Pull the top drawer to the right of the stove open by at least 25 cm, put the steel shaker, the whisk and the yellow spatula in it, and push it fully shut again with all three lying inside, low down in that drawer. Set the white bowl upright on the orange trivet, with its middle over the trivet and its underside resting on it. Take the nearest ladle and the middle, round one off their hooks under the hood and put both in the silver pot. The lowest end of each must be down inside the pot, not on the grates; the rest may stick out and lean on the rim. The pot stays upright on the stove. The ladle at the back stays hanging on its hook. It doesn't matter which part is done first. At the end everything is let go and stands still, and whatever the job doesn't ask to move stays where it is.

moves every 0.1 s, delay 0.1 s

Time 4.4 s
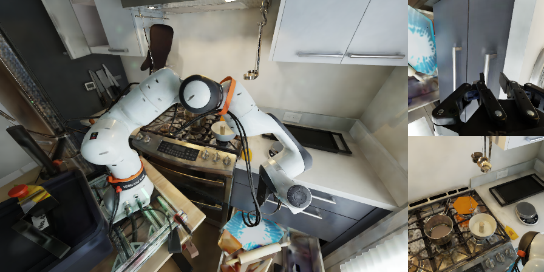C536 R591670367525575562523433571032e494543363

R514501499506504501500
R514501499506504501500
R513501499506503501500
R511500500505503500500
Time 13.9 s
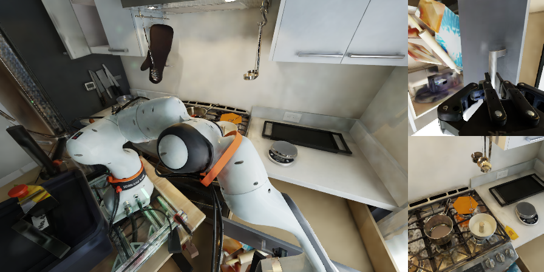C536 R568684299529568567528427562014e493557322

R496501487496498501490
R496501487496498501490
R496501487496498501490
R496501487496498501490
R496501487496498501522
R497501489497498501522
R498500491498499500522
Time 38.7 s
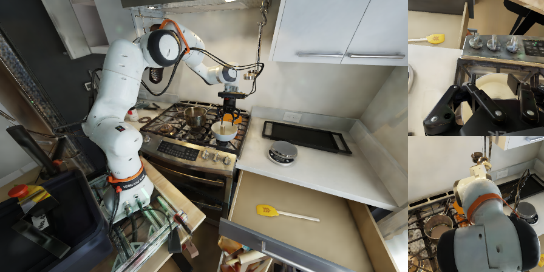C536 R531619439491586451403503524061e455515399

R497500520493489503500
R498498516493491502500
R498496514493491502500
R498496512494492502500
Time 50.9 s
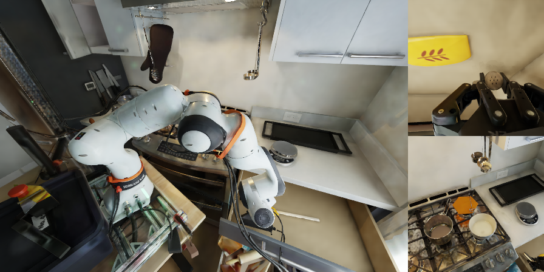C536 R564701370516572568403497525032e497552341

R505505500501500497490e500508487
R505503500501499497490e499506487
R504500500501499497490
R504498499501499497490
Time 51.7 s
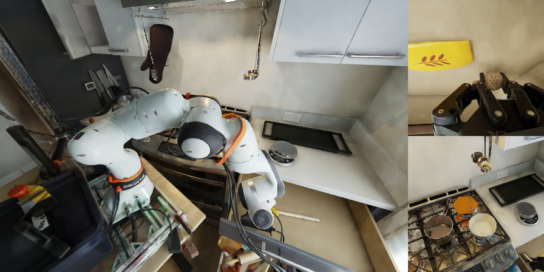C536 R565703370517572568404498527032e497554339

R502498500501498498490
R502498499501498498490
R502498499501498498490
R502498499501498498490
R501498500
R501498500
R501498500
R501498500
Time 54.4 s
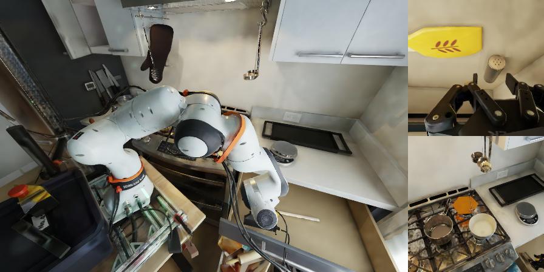C536 R569695369519570569403502525055e495549337

R485427500496505504500
R482427501495506505500
R483423509494508506500
R485418516492509506500
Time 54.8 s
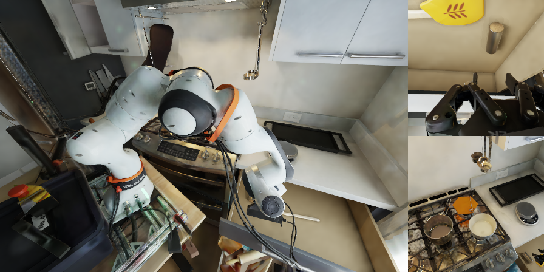C536 R570674370521570568404501529055e489532338

R486421530491510506500
R486427541491510506500
R486444546491509505500
R487458543492508505500
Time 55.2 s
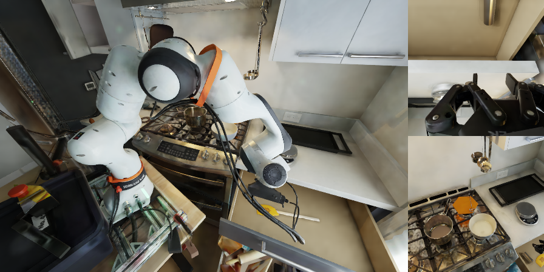C536 R571652379523574564406499535055e479517345

R488471539493508504494
R491479536494508504494
R493482536494508503494
R495483538494508503500
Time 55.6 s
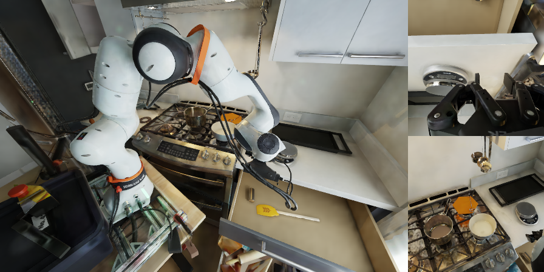C536 R571643394524577559408498540048e473510353

R497482539494508503500
R498481541495508503500
R500480541495509502500
R503479541495509501500
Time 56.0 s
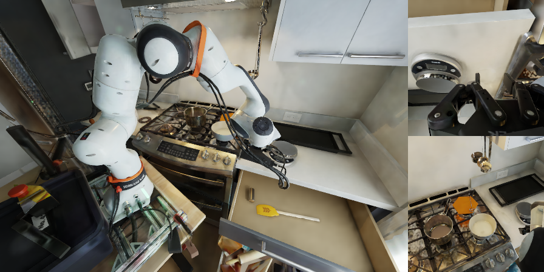C536 R570639407525580555410497544047e471509360

R504480541495509501494
R505480542496508501494
R505480542496508501494
R505481542496509501500
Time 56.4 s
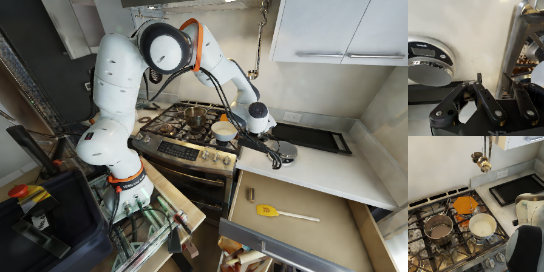C536 R571634421526582552412497548041e469508366

R505483541496509501500
R504484543496509501500
R502487544496508500500
R502489544497508500500
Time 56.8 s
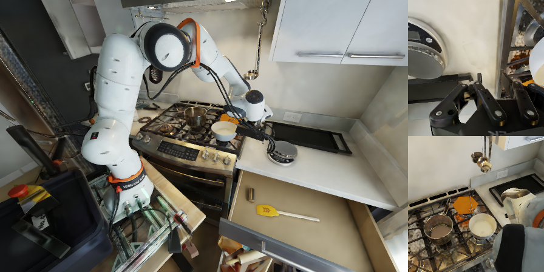C536 R571629435526584548414497552041e467508372

R501492545497508500500
R501495546497508500500
R500497546497508500500
R499499547498508499500
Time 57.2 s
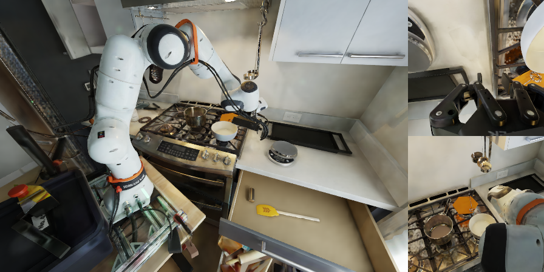C536 R569627449526586544416497555041e465510379

R497501548498508499500
R496502548498507499500
R495503548498507499495
R494504548499507498495
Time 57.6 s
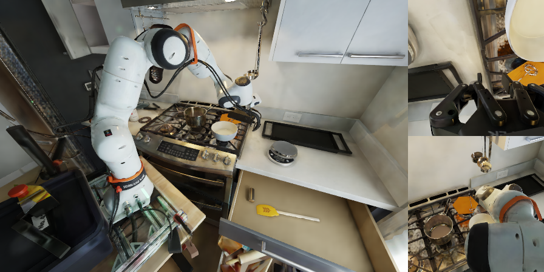C536 R566627463527587541419498558040e463512387

R493505548499507498500
R492506548499506498500
R492506548499506498500
R492505548499506498500
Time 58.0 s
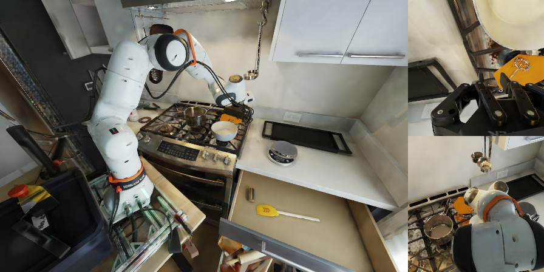C536 R561629476527588539420498560035e461516395

R492505547499506498500
R492504543500505499500
R494503536500505499500e494516520
R496501530500504500500
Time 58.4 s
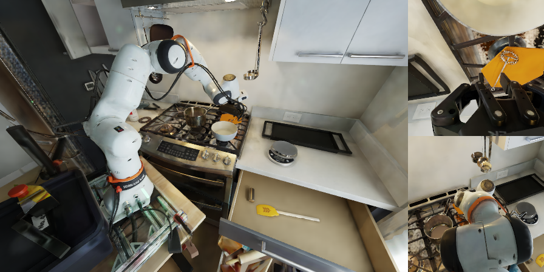C536 R557632489529588537422500563035e458521403

R498500524500504500500
R498499521500504500500
R498498519500503500500
R497498518500503500500
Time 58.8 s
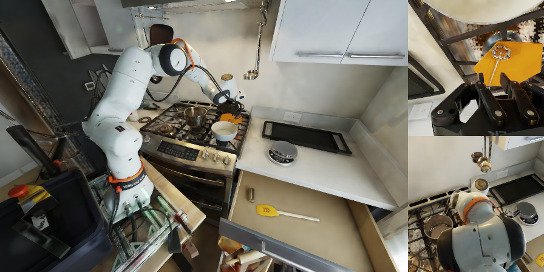C536 R555633495530588536423500564035e458524406

R497498516
R498498515500503500500
R497498514499503499500
R497498514499503499500
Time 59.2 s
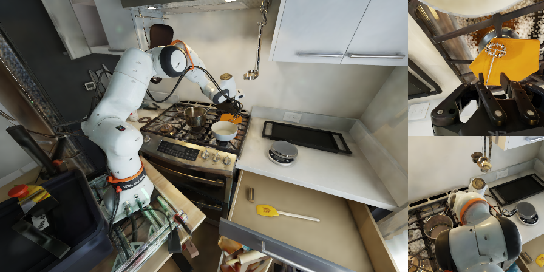C536 R554633498530588536423499564035e457526408

R498498512
R498497510
R500497507
R500496505
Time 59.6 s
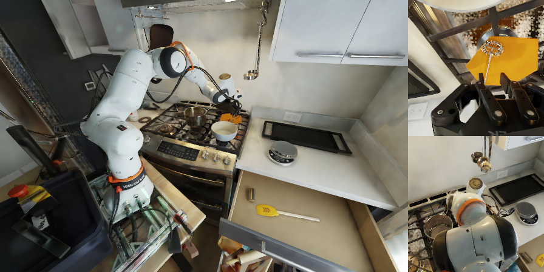C536 R554634500530589535424500565035e457527409

R500496505
R499495505
R499495505
R499496505
R498496505
R498496505
R498496505
R498496505
R498496505
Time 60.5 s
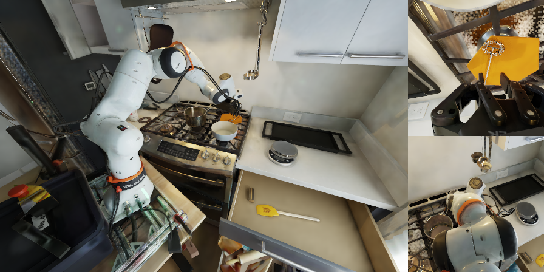C536 R554634500530589535424501565035e457527409

R498496505
R499497503
hold
hold
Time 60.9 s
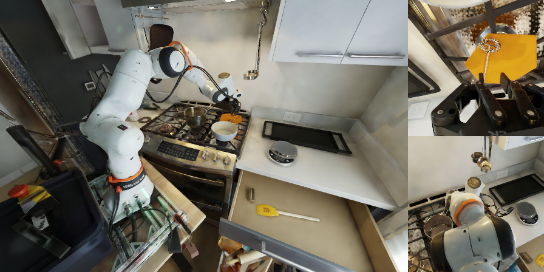C536 R553633502531588535425500566035e456527410

R502501499
R501501499
hold
hold
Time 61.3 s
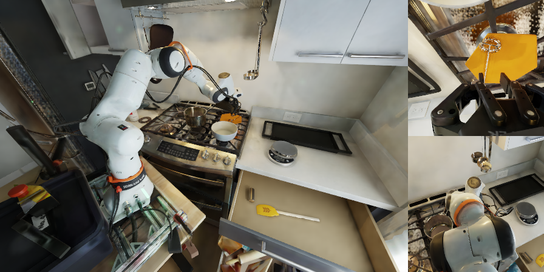C536 R554633502531588535425501566035e456528410

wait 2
R504511505
R507520508500501500500
R509525510
R511526511
R511523511
R512517510
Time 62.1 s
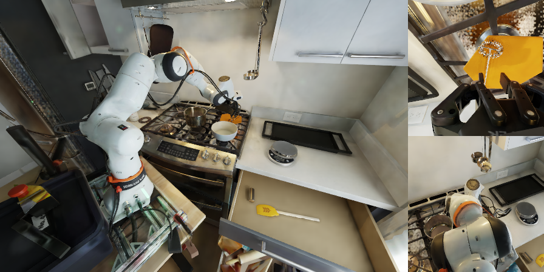C536 R554639504531589533425501567035e457532413

R511513508
R511510506
R509508505
R508508505
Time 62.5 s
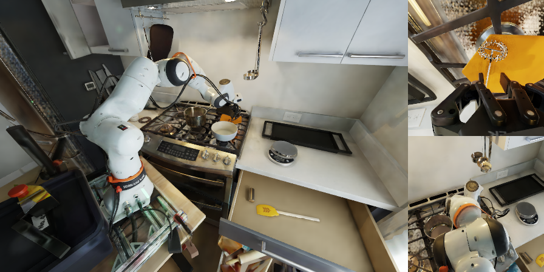C536 R556644506532589533425502567035e459537414

R506506504
R506506504
R505506503
R505504502
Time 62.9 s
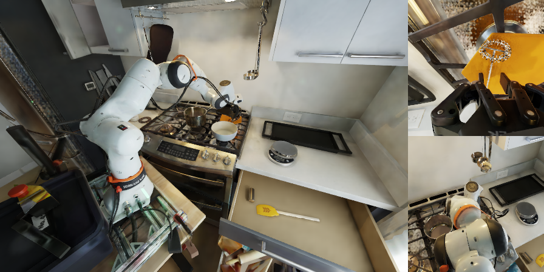C536 R557646507532589533425502567035e459540415

R504502501
R503501501502501502464
R502500500502501502464
R502500500502501502467
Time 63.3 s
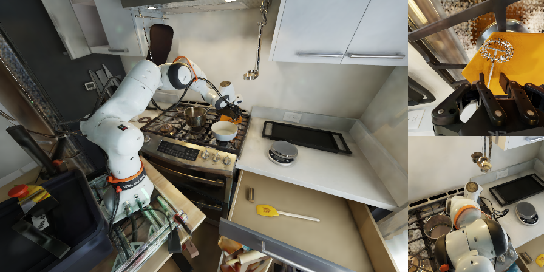C536 R558647507532589533426502567028e460541415

R501500500502500501476
R501500501502500501485
R501500501502500501494
hold
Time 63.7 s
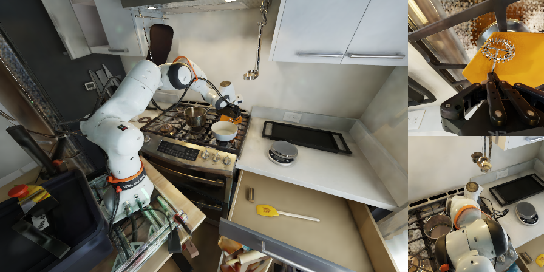C536 R558647507532589533426502567004e460541415

hold
hold
hold
hold
hold
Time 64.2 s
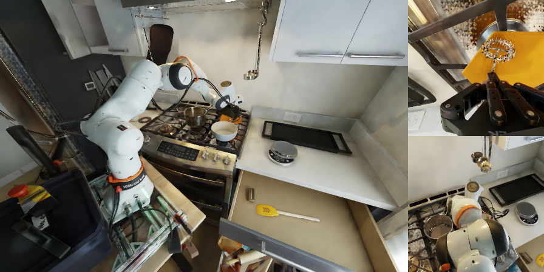C536 R559647507532589534426501568004e461541415

hold
hold
hold
hold
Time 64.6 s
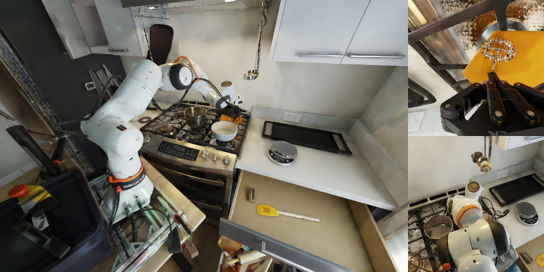C536 R559647507531589534426500568004e461541415

hold
R499483488
R498467475
R498457461500501500496
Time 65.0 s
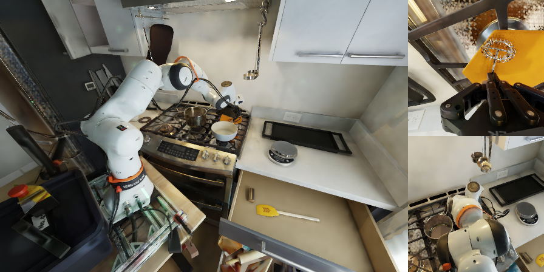C536 R559646507532588535426500567004e461540414

R496450448499502501496
R497457442499504502496
R499468438499506502496
R500479438498507502496
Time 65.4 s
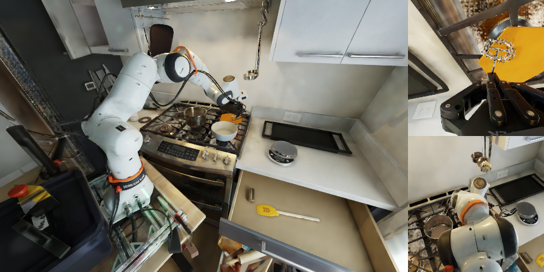C536 R563634497534587535427500568004e460530409

R503488439498508502496
R504492441498508502496
R506493442499508501496
R507492443499509501496
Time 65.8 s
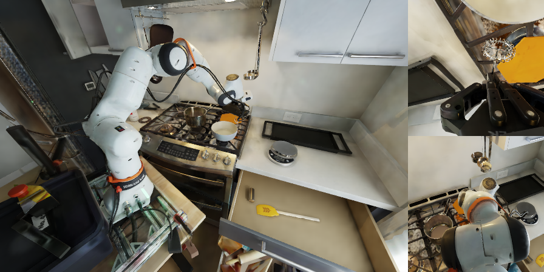C536 R567631482535588532432500574004e460523404

R508491443500509501496
R508491444500509501496
R507492444500509501496
R506493443500509501496
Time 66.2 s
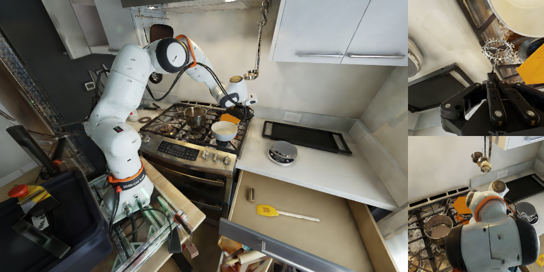C536 R572631468537588529439500579004e461520399

R505493444500509501496
R504494444500509501496
R503495444500509501496
R502496444500509501496
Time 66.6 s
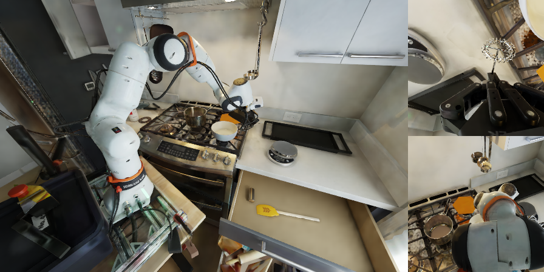C536 R577631453540588525446500584004e462517395

R501497444500509500496
R500498444500509500496
R500499445500509501496
R499500445500509501496
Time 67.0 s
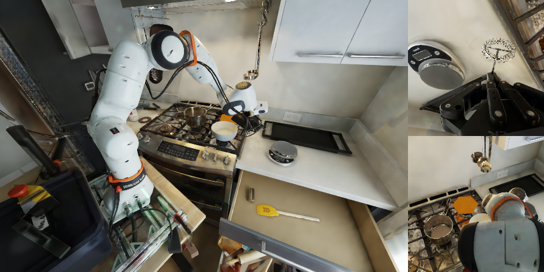C536 R580632439542588522453500588004e463515392

R499500445500509501496
R498500445500509500496
R497501445500509500496e501487478
R497501446500509500496e502488478
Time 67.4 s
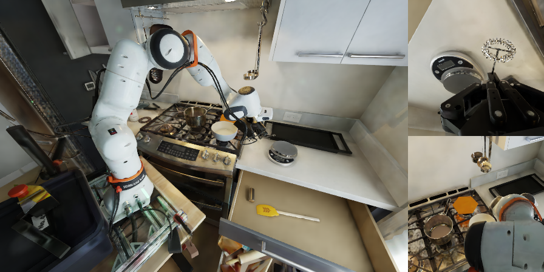C536 R583634423544588517461501592004e465514388

R496502447501509501496
R496501448501509501496
R496501449501508501496
R496501450501508501496
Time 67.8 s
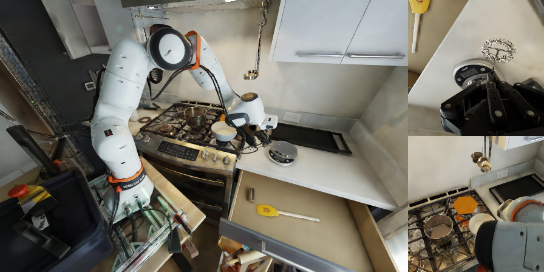C536 R584637408545588513470501595004e468513383

R497501450501508500496
R497502450501509500496
R497502451501509500496
R497503451500509500496
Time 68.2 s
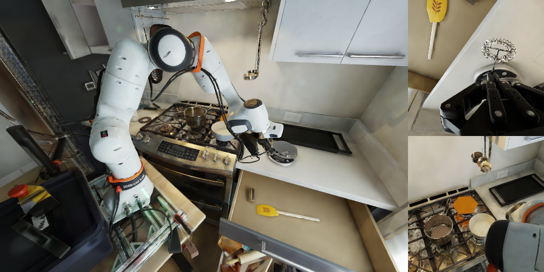C536 R586639393546588510478501598004e470513378

R498503451500509500496
R499504451500509500496
R500506451501509500496
R501508450501509500496
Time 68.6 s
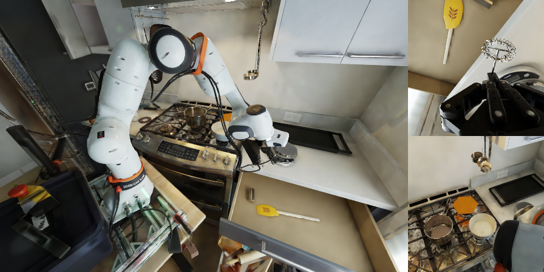C536 R587641379546588506487501599004e472513374

R502509450500509500496
R503511450500509500496
R504512451500509500496
R505513453500509500496
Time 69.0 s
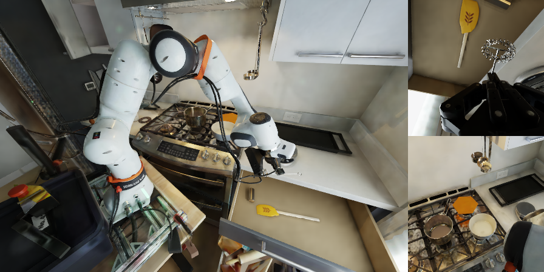C536 R588644364546589502495500600004e475514368

R507515454500510500496
R509518455500510499496
R510521456500510499496
R510527458500510499496
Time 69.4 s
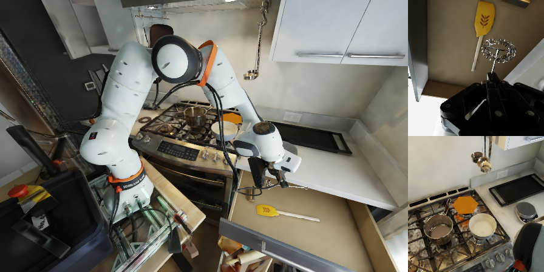C536 R588648350546589497505501600004e479517364

R510531460500510499496
R510534463500509499496
R509539469500509499496
R509543475500508499496
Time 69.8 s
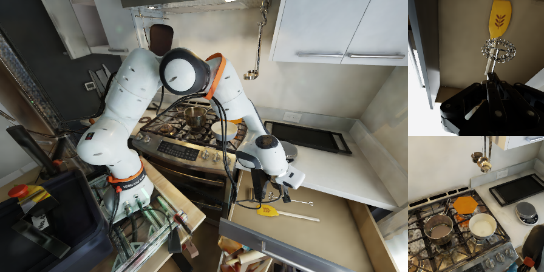C536 R589657339545589493514501599004e485524360

R508545479500508499496
R508548484500508498496
R508549487500508498496
R508549489500508498496
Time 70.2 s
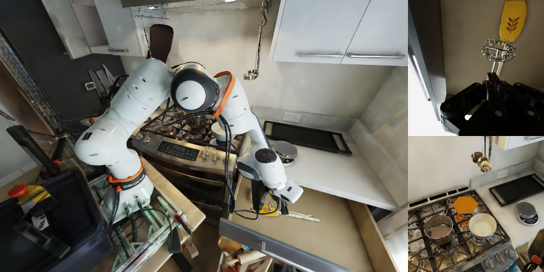C536 R589670333544589490520501598004e491533356

R508550490500508498496
R509549490500508498496
R509546491501507498496
R509535492501506498496
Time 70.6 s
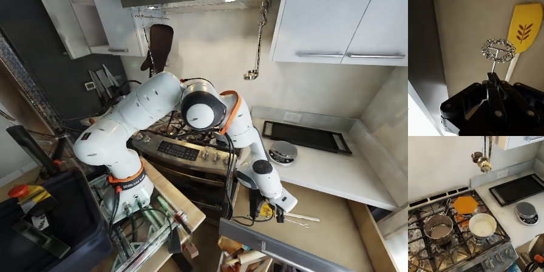C536 R589685331544589487525501597004e496545355

R509529493501505498496
R509524495501504498496
R508520496500503498496
R507518497500502498496
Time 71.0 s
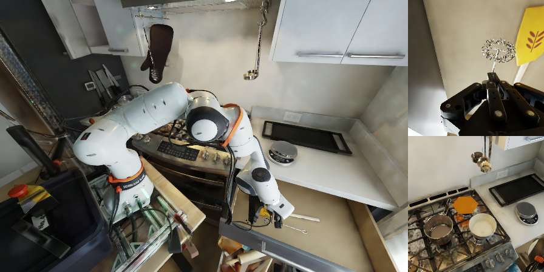C536 R590695330543589487528501596004e498554354

R506515497
R505510497
R505508497
R505508497
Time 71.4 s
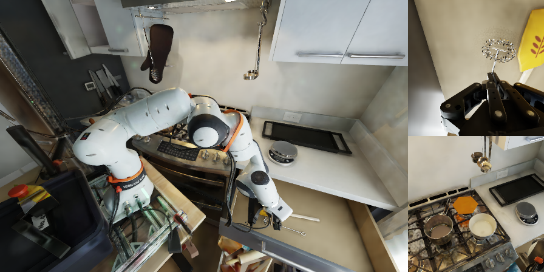C536 R590699330544589486528501596004e499559353

R505508497
R504509497
R504509497
R504506497
